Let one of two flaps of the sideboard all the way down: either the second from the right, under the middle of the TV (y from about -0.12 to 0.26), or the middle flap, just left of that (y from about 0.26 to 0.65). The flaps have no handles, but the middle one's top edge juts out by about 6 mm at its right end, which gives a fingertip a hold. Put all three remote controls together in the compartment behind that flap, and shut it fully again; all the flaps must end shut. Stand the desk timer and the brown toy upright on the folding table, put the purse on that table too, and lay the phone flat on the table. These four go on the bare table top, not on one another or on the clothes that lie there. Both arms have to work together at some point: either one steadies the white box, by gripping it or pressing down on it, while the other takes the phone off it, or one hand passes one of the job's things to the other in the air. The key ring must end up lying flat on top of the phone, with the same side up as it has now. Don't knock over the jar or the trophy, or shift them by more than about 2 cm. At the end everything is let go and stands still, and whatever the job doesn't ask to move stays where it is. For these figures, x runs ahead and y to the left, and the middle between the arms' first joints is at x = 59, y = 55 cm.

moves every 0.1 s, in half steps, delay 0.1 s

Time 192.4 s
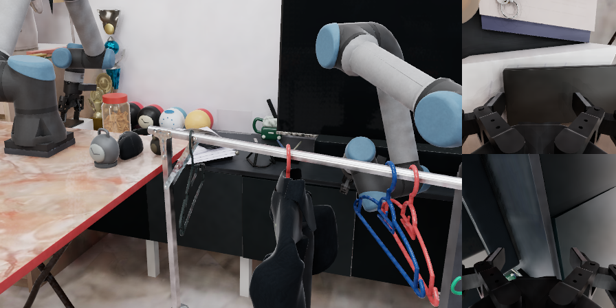C518 R594652654511556582460578452084 L337643779485598487470483406085

L493494485
L497494495
L506460494500498500494
L513426490500498500494
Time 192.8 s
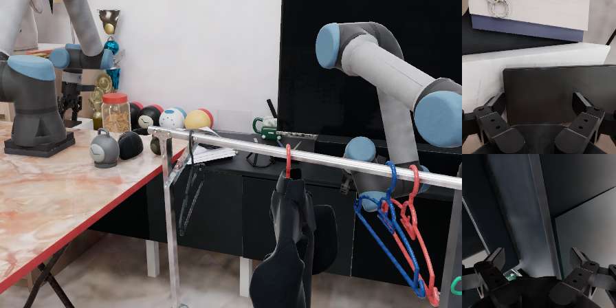C518 R594652654511556582460578452084 L337642777485598486471482406084

L529404463500500500473
L541408440500500500478
L549412426500500500461
L549414430500500500475
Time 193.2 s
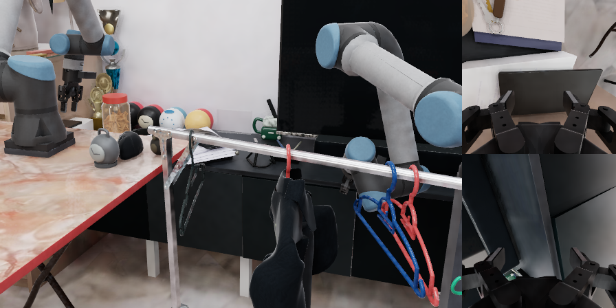C518 R594652654511556582460578452084 L342625768485598486471482406057

L532446457500500500481
L516476481500500500495
hold
hold
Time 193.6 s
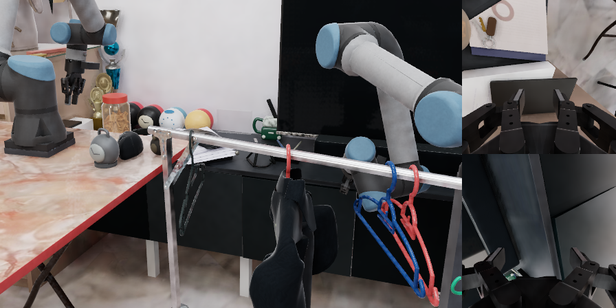C518 R594652654511556582460578452084 L346619763485598486471482406038

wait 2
L500506493498502504500
L499530475487508513500
L495558449474516527500
L491582424460526543500
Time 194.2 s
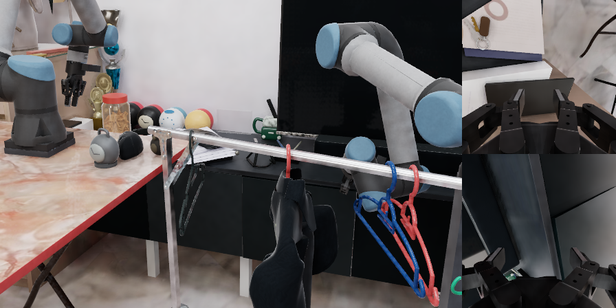C518 R594652654511556582460578452084 L346623759477595480469473409038

L483586410453536557500
L475580405446546568500
L470562415443558575500
L471544433443568575500
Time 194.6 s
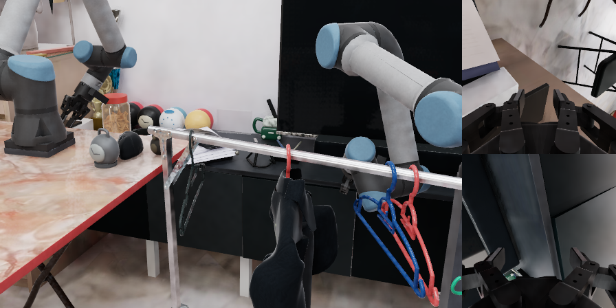C518 R594652654511556582460578452084 L342637742435568465466433433038

L479528459444574574500
L492518484447578570500
L508514505450578563500
L520514518455572553500
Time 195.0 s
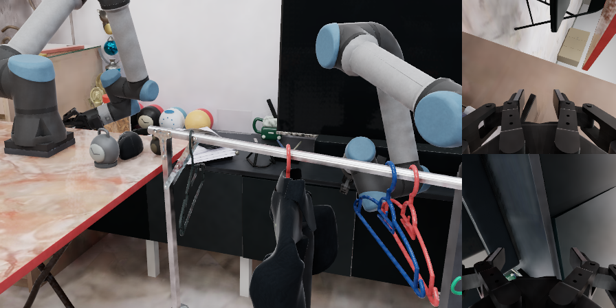C518 R594652654511556582460578452084 L340641738403521491481405476038

L527516521460562543500
L526516519470548532500
L519512512479530520500
L509508504491514508500
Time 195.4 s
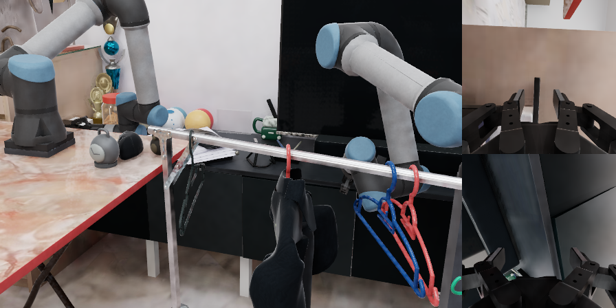C518 R594652654511556582460578452084 L345643742402501521499400499038

L502504499
hold
hold
hold
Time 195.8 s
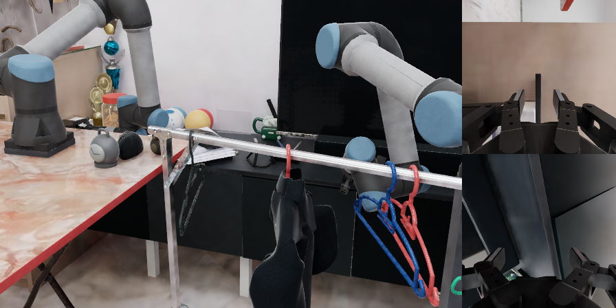C518 R594652654511556582460578452084 L345643742403500523500400501038

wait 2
L488500503
L475500506
L467502508
L466502506
L466500506
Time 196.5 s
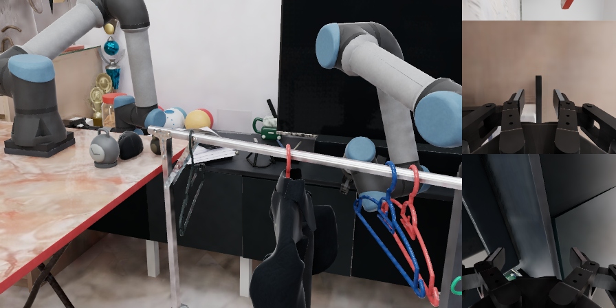C518 R594652654511556582460578452084 L341643743403500524500400501038

L477500505
L477500505
L475500506
L473500505
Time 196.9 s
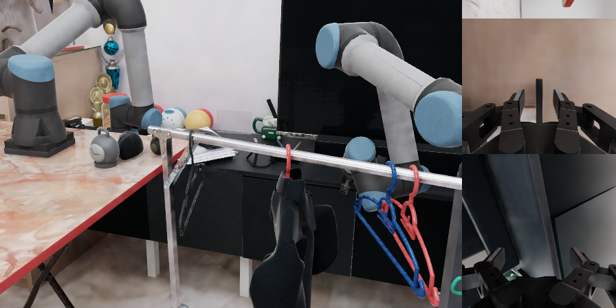C518 R594652654511556582460578452084 L336644744403500524500400501038

L475498506
L477498505
L482498504
L490500503
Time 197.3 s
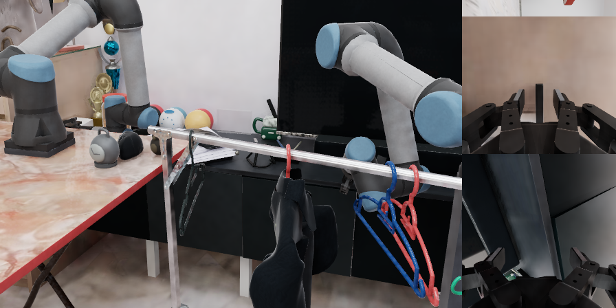C518 R594652654511556582460578452084 L332644745403500524500400501038

L496500500
hold
L497498499500498500462
L498498501500498500462
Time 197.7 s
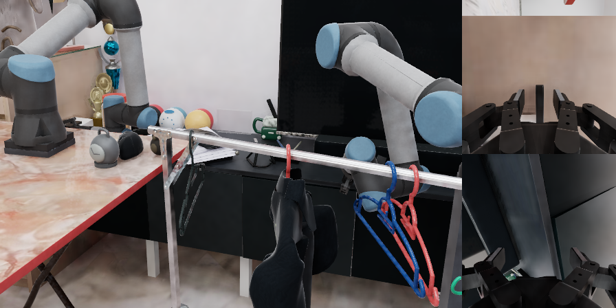C518 R594652654511556582460578452084 L332644745403500523500400501036

L498498501502498499464
L498500501502500499479
L500500500500500500491
L500498500500500500490
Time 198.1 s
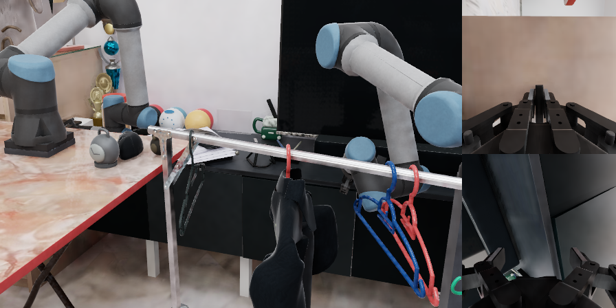C518 R594652654511556582460578452084 L332644745403500523500400501010

L500500500500500500490
hold
hold
hold
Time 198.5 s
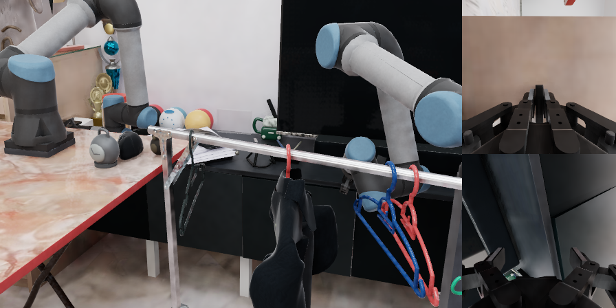C518 R594652654511556582460578452084 L332643745403500523500400501010

hold
L513466494
L525432487
L538400474
L543394467
L547388462
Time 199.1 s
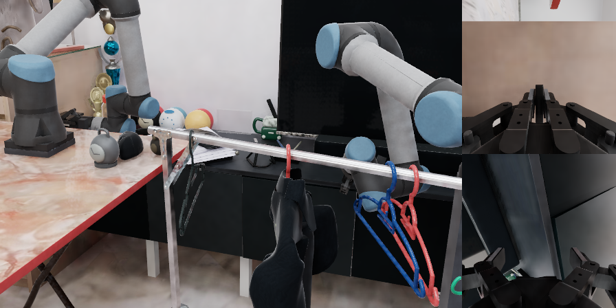C518 R594652654511556582460578452084 L337629741403500523500400501010

L547388462
L545394463
L542398465
L527436479
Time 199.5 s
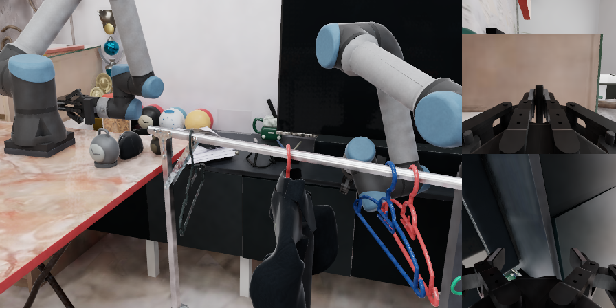C518 R594652654511556582460578452084 L345609734403500523500400501010

L513472490
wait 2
L501500497
L503500489500494500490
L505500478500488500490
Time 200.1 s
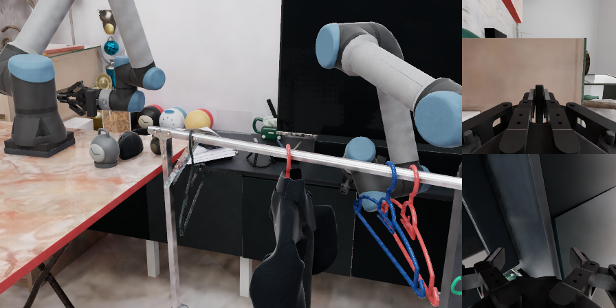C518 R594652654511556582460578452084 L347606732403500522500400501010

L509500464500482500490
L511502453500478500490
L517504443500472500490
L523504434501468502490
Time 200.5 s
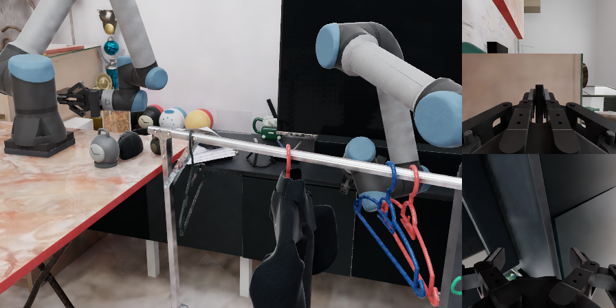C518 R594652654511556582460578452084 L348606724400500509500400501010

L531504425501464502490
L541504414500460500490
L552504408500456500490
L563504403500452500490
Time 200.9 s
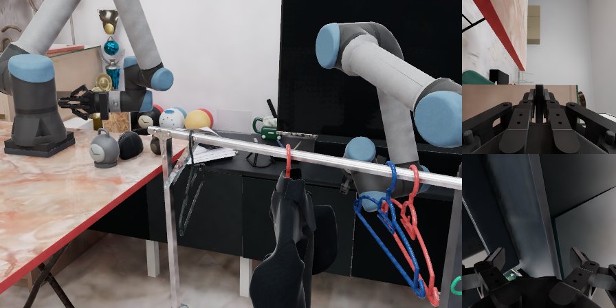C518 R594652654511556582460578452084 L355607709401500483500400500010

L572506400498450501490
L585506397498448501490
L598506396498448501490
L609504398500446500490
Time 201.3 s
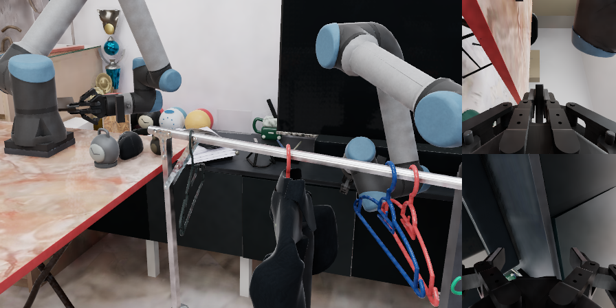C518 R594652654511556582460578452084 L370608691412500452500400500010

L620504401500446500490
L629504408500446500490
L636506415500446500490
L641506424500446500490
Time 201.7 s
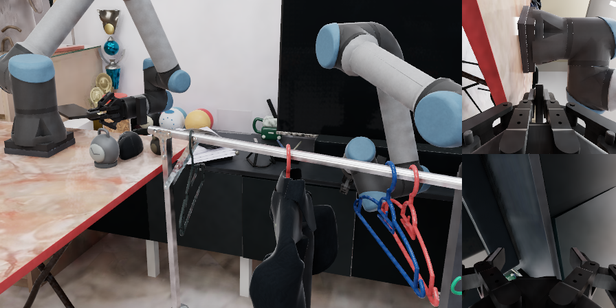C518 R594652654511556582460578452084 L393609673434500425499400500010

L643506432498446501490
L645504442498450501490
L643504450498452501490
L639504460500454500490
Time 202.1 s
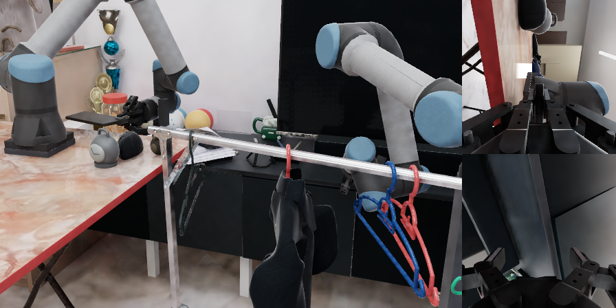C518 R594652654511556582460578452084 L419609662462500408499400500010

L632504467500456500490
L622504477500460500490
L612504483498464501490
L599504489498468501490
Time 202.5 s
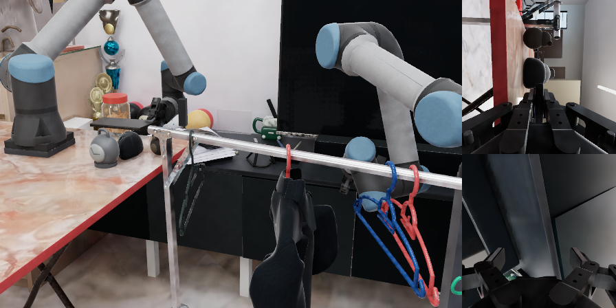C518 R594652654511556582460578452084 L442610657488500401499400500010

L584504491500474500490
L567502494500480500490
L550502498500486500490
L529502498500490500490
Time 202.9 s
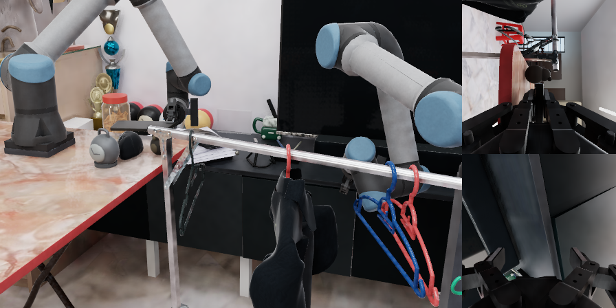C518 R594652654511556582460578452084 L456610656502500400499400500010

L513502499
hold
hold
hold
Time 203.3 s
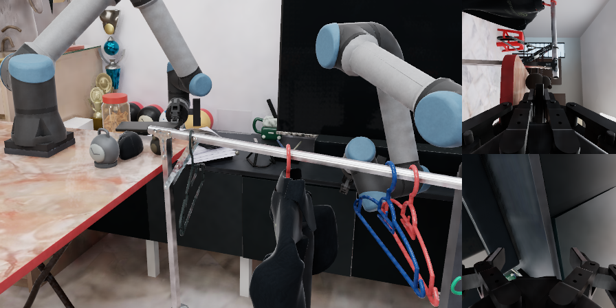C518 R594652654511556582460578452084 L457610656504500400499400500010

hold
L500512500
L500524500
L500534500
L500532500499502503490
L500526500
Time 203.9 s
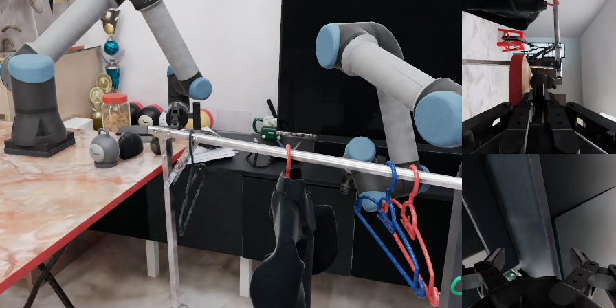C518 R594652654511556582460578452084 L457615656504500400499400500010

L500520500
L500512500
L500510500
L500506500500500500516
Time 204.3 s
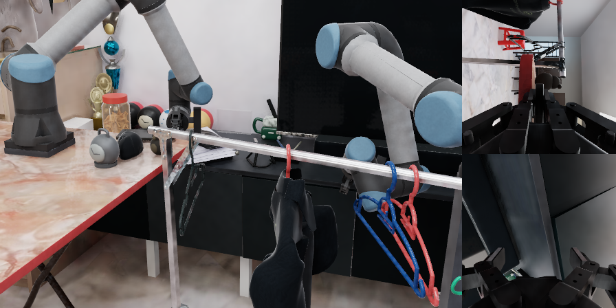C518 R594652654511556582460578452084 L457617656504500400500400500010

L500504500500500500516
L500502500500500500516
L500502500500500500507
hold
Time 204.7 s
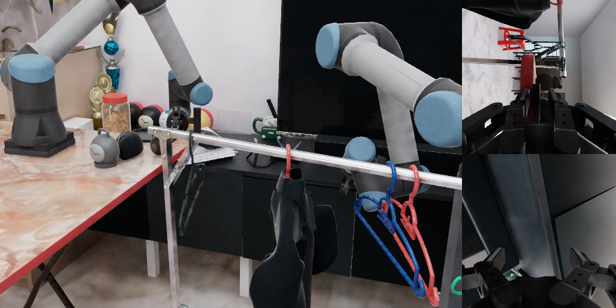C518 R594652654511556582460578452084 L457618656504500400500400500026

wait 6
L500500512
L498500524
L497500534
L497500534
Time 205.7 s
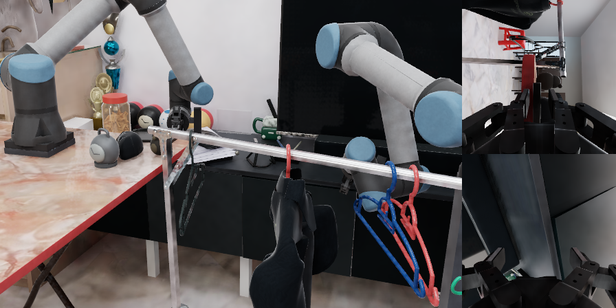C518 R594652654511556582460578452084 L457618659503500400500400500026

L497500534
L497498534
L497498525
L491496512515506498500
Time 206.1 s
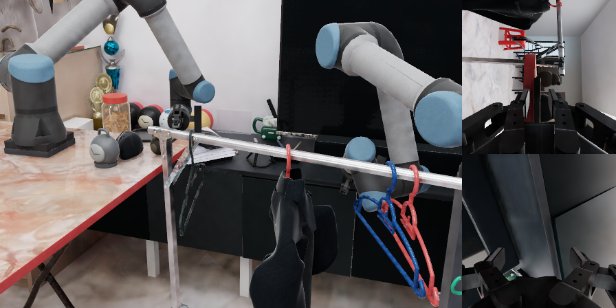C518 R594652654511556582460578452084 L457618665503500400500400500026

L485492502530512496500
L483486499540516497500
L485484498540514497500
L485486495538514498500
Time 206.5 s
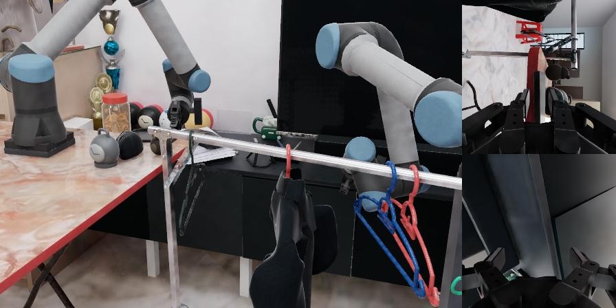C518 R594652654511556582460578452084 L455617665495521402497402479026

L485486495540516497500
L484484493540516497500
L484484493540516497500
L484486486533514496500
